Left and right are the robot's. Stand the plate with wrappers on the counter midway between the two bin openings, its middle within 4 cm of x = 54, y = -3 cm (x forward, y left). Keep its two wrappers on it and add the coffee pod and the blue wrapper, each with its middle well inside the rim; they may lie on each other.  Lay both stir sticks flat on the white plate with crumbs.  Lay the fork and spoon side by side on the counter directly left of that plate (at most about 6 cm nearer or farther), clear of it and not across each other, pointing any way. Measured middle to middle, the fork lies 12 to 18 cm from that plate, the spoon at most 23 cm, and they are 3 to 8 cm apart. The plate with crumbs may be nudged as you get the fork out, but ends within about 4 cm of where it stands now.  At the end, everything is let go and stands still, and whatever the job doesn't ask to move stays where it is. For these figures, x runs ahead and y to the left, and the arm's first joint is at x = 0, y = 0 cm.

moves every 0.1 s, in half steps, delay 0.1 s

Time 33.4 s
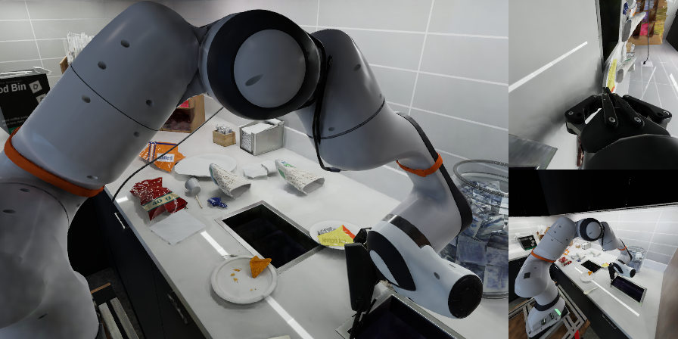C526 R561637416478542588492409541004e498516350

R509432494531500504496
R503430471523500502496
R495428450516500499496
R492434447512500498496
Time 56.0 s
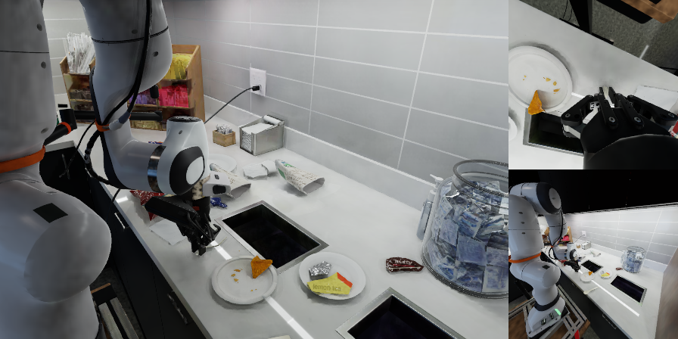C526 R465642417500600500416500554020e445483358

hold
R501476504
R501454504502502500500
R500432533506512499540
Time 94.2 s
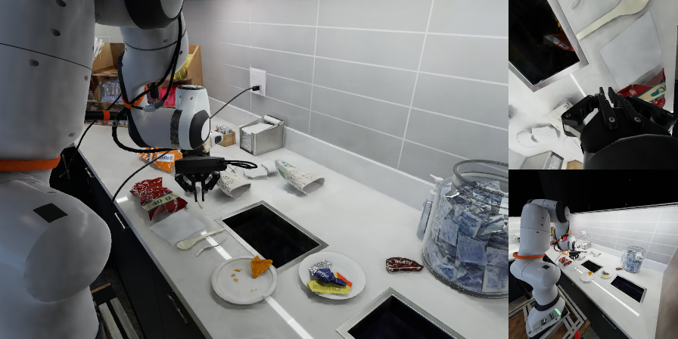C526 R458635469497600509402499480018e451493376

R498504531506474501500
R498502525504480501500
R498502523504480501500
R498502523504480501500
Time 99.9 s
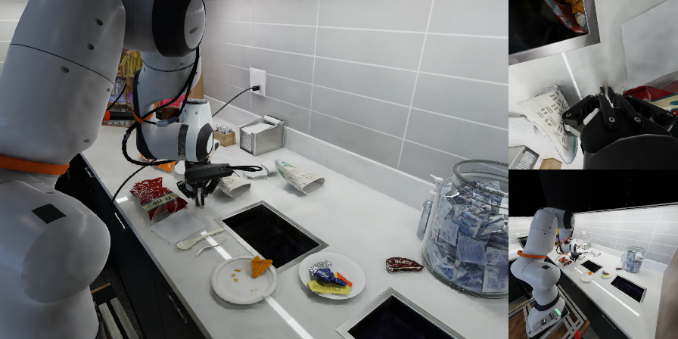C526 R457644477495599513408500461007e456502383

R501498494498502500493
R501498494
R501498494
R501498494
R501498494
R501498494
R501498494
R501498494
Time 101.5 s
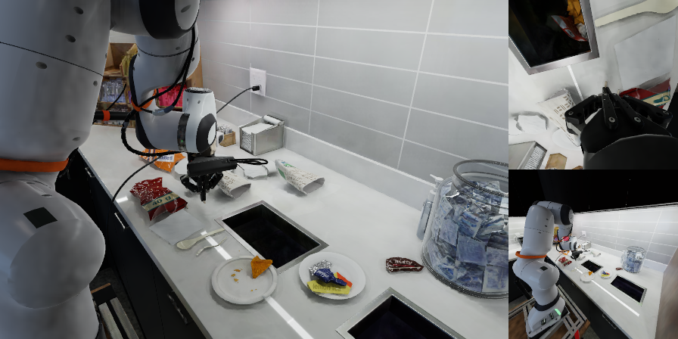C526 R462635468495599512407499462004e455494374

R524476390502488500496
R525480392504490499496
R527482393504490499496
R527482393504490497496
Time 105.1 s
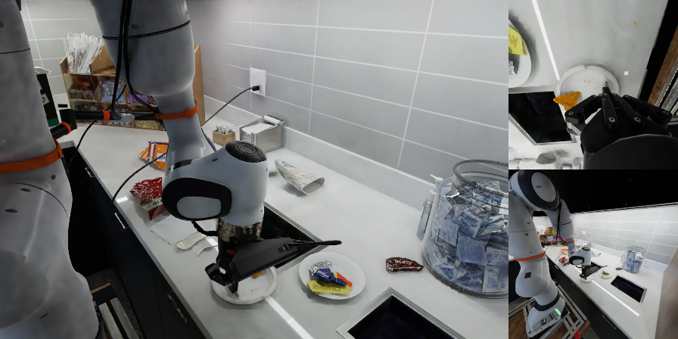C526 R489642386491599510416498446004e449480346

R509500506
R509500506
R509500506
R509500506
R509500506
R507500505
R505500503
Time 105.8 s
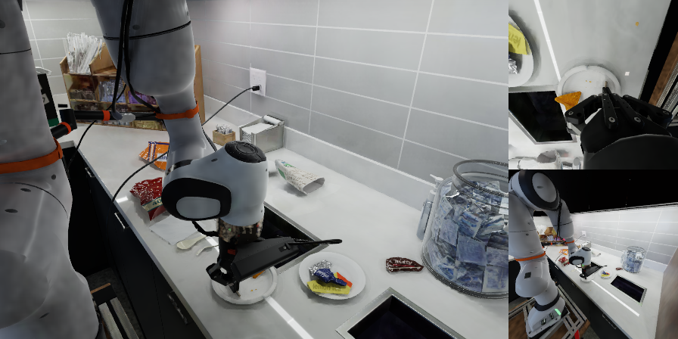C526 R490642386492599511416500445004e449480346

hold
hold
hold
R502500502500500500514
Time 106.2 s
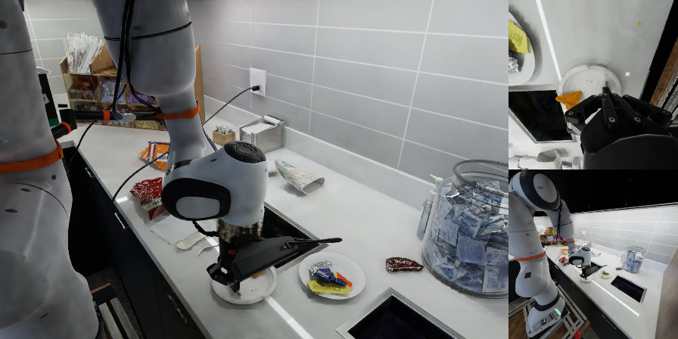C526 R490642386493599511417500445004e449480346

R502500502500500500509
R502500500500500500508
hold
hold
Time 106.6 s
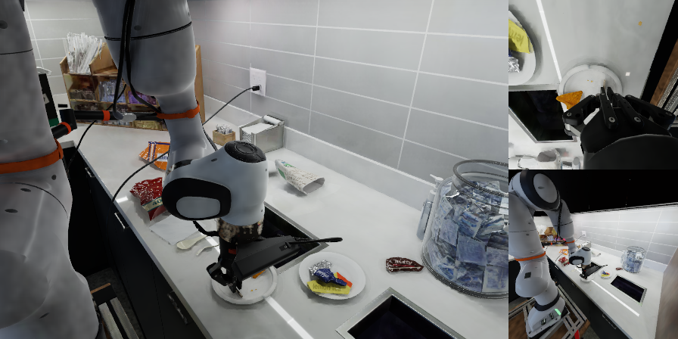C526 R490642386493599511417500445013e449480346

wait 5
R500478500
R500456500
R490442524
R476434547
R473442550
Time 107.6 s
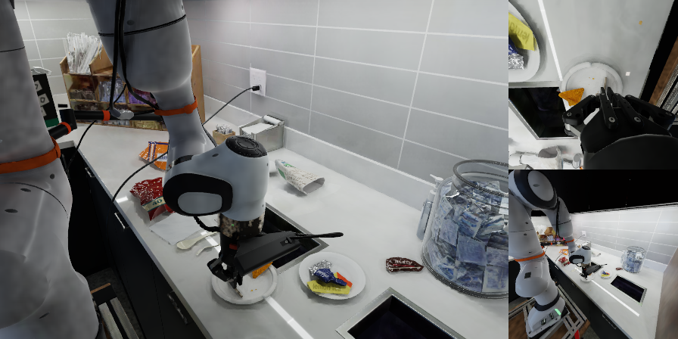C526 R490638389493599512417501444013e445479345

R463458562496500499500
R456472569
R451482578
R460488560
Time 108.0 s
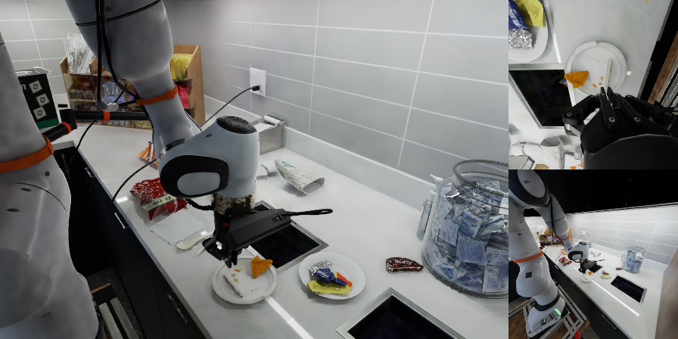C526 R485633400494599512418502443013e440478344

R461494564
R462498568494502503500
R456500581
R463502566
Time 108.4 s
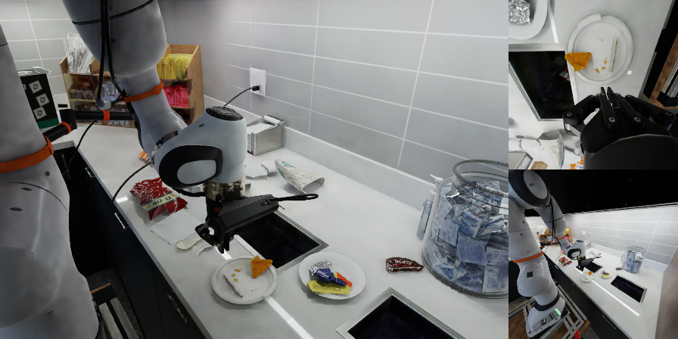C526 R481632410495599511418502443013e440478346

R462502568
R462502572496500503500
R458502581
R463502566
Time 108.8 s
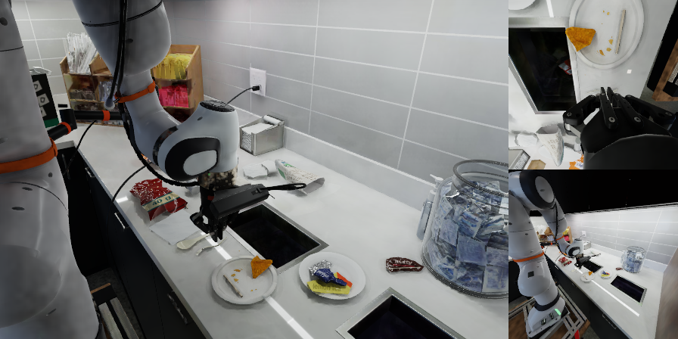C526 R476631420494599511419501442013e443480349

R462502568
R460504570
R456504581494502499500
R463504564
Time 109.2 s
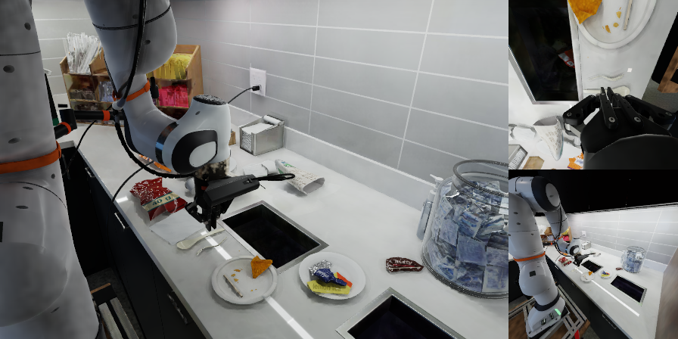C526 R471631431494599511419502441013e447481353

R463506564494502501500
R463506564494502501500
R460506572492502499500
R470506556492502499500
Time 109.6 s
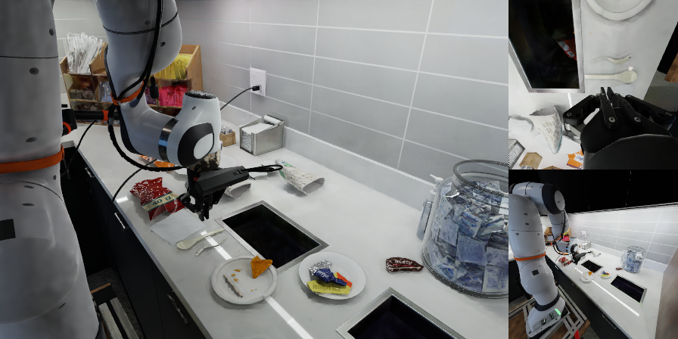C526 R465631442494599511419502441013e450484358

R467508561492502499500
R467508563492502499500
R460510572491502498500
R470508556493502497500
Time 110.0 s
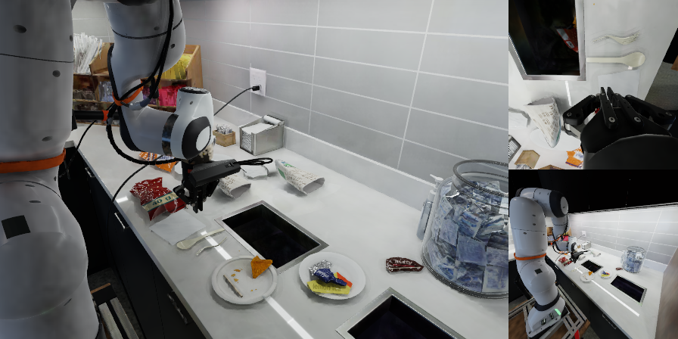C526 R459631452494599510420501441013e452486363

R469514554493502497500
R477518549493502497500
R478520547491502498500
R479520542491502498500
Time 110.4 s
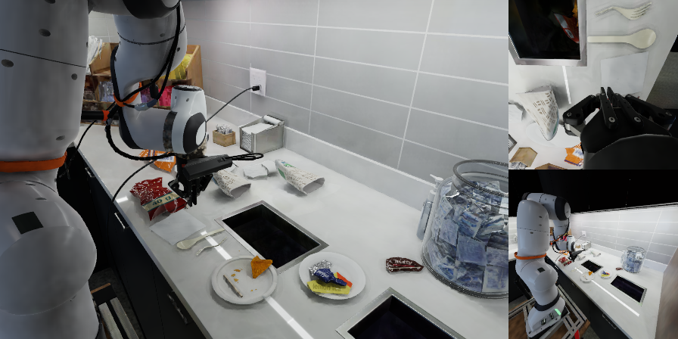C526 R454633461493599510420501440013e453490369

R486518533493502495500
R491516526493502495500
R493514520493502495500
R495512515493502495500
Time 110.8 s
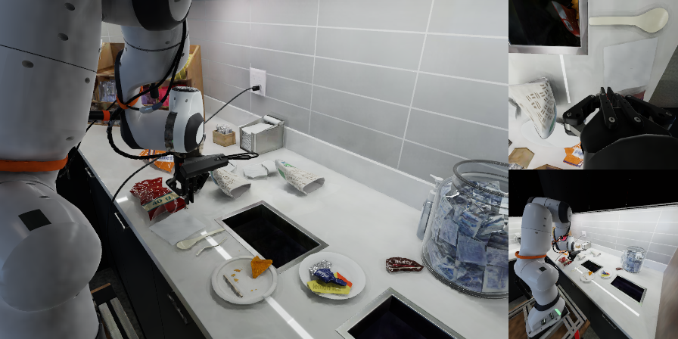C526 R451635466492599510420500440013e454493373

R496512513493502495500
R496512513493502493500
R496512511493502493500
R496510511493502493500
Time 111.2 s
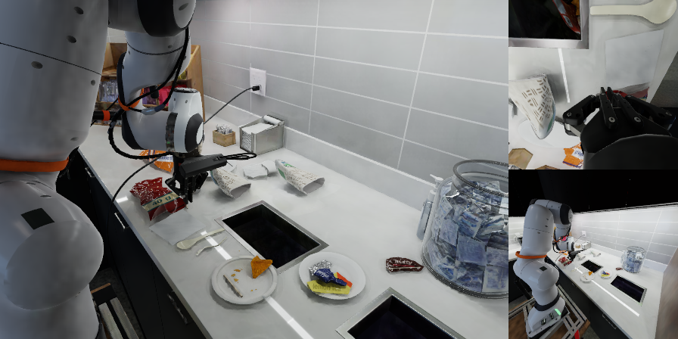C526 R449636469492599509420500440013e454495375

R499508504493502495500
R504506499493502495500
R508504497495502493500
R507502495495502493500
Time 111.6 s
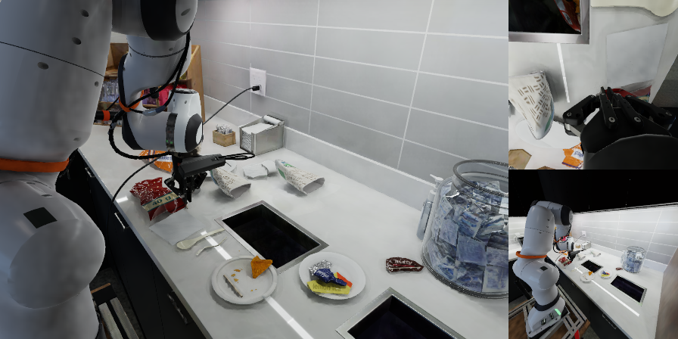C526 R449637470492599509420499440013e454496377

R505502493495502493500
R505502493495502495500
R505502493495502495500
R505502493495502495500
R505502493495502495500
R505502493495502495500
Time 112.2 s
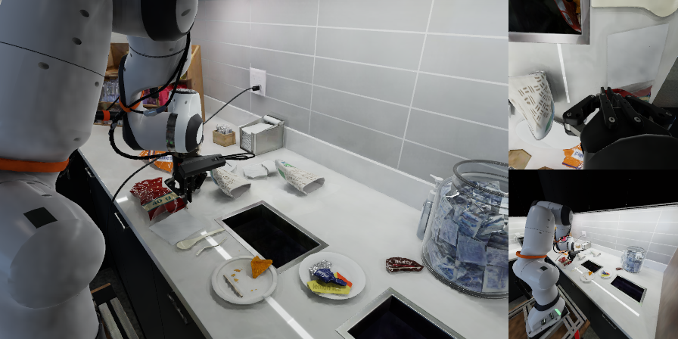C526 R449637470492599509420499440013e454496377

R503500495495502495500
R502500498495502495500
hold
hold
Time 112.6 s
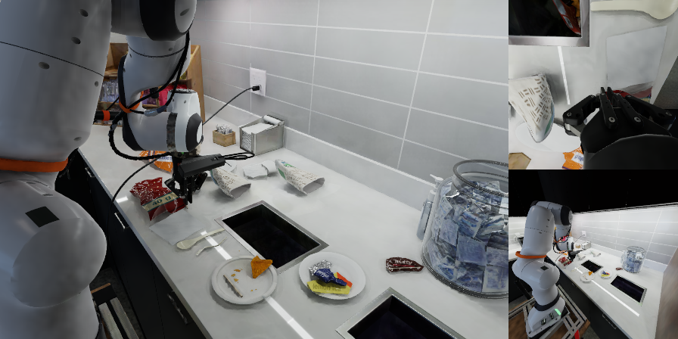C526 R449637470494600507420500441013e454496377

hold
hold
hold
hold
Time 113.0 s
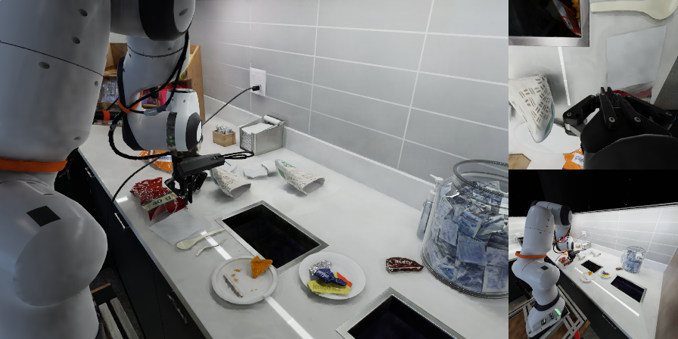C526 R449637470495600506419500441013e453496378

hold
R498506502498496498500
R495514505495492497500
R495522507498492498500
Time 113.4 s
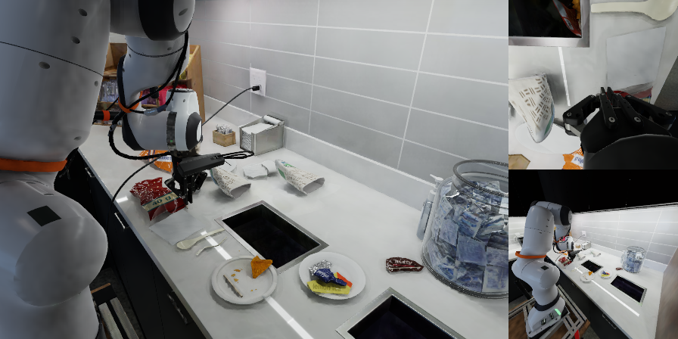C526 R449638469496600505420500440013e453496378

R496526509
R497528507
R499526506
R499522508
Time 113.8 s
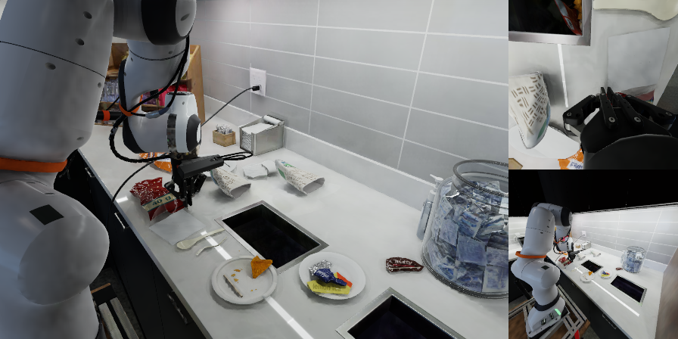C526 R449641469497600503422499438013e453498380

R498518509
R498514509
R496512509
R496510509
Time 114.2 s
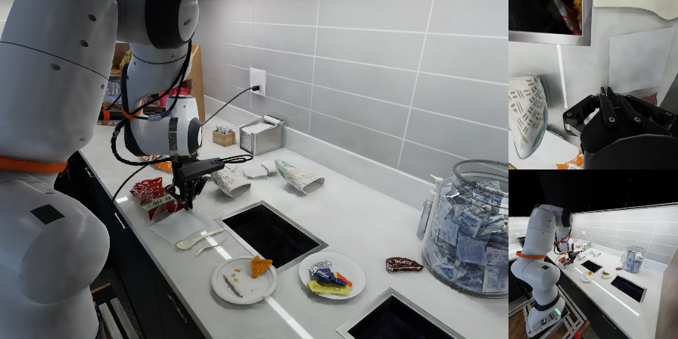C526 R449643469497600503422499438013e454499381

R496510511
R498510511
R498510511
R498510509
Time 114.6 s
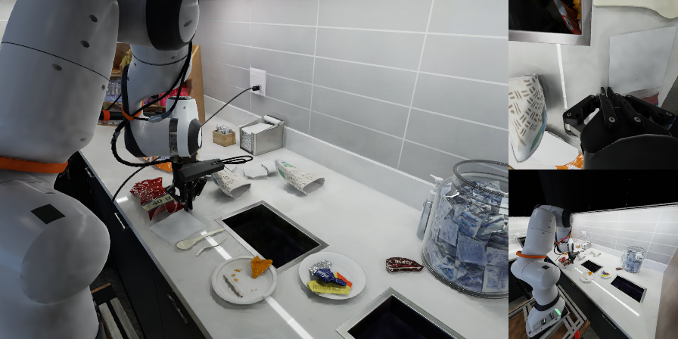C526 R449643469497600503422499438013e454499382

R498508509
R496506509
R496504509
R496504509
R498506509
R498506509
R498506509
R498506509
R498506509
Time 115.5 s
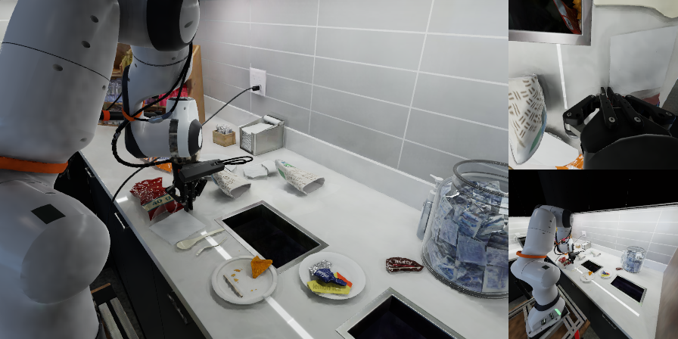C526 R449644470497600503422499438013e454500382

R497506507
R496504503
R498504500
hold
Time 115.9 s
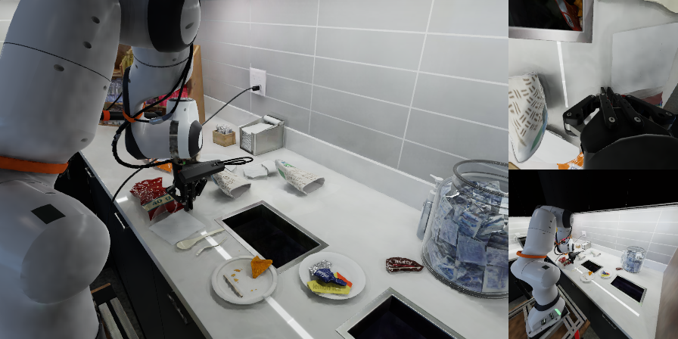C526 R449644471496600505422500438013e454500382

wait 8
R498502498
R498500498
R498500498500500500487
R498500498500500500487
R498500498498500500490
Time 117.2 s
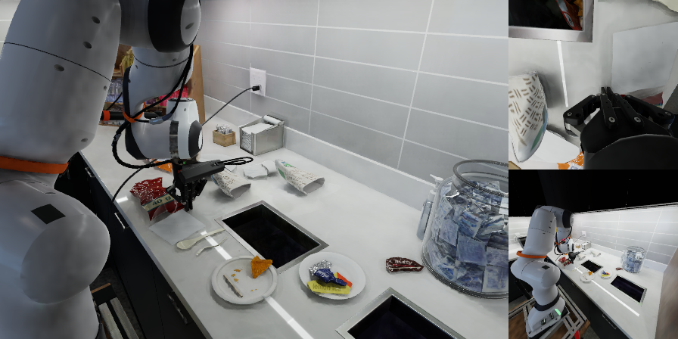C526 R449644471496600505422500438004e454500382

R497500496
R497500496
R497500496
R497500496
R497500496
R497500496
R497500496
R506498491
R516498485
R523498480
R532498474
R541496468
R546496463
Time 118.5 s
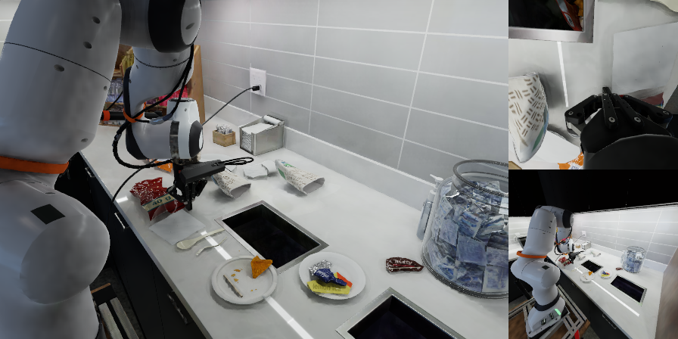C526 R450644471496600505421500438004e455500382

R545486459
R541476456
R534462455
R529450456
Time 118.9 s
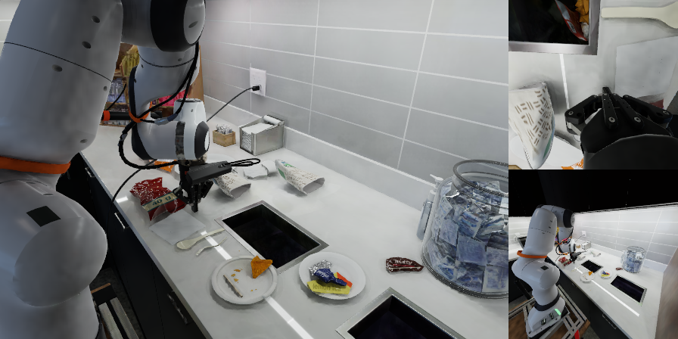C526 R455644467496600504421499439004e457499380

R526436453
R527426448502500500496
R536428430
R543434415
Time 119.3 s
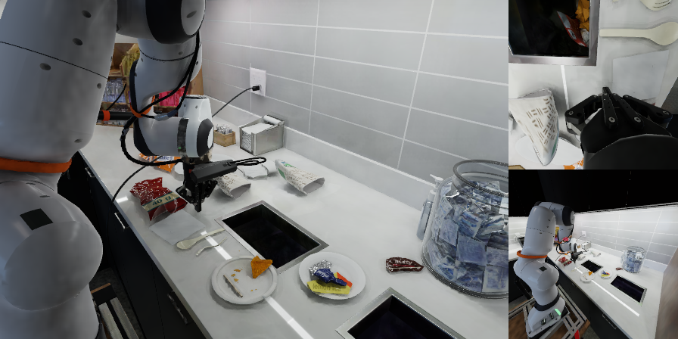C526 R459639462495600503421498439004e457495375

R540446419
R541458413504500497496
R542466409
R545470404506502497496
